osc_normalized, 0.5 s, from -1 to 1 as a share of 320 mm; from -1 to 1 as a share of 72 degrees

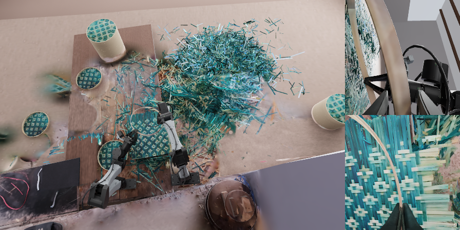R 408 -110 180, 25 20 -95, -7 -97 -22, 3. L 326 74 248, 81 -58 10, -8 6 99, 28. Camera -26 -201 1453, 34 1 -94, -8 -100 -5

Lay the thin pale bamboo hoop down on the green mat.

[0.002, 0.003, -0.001, 0.004, -0.003, 0.002, 1.00, 0.001, 0.000, 0.000, 0.000, 0.002, 0.000, 1.00]
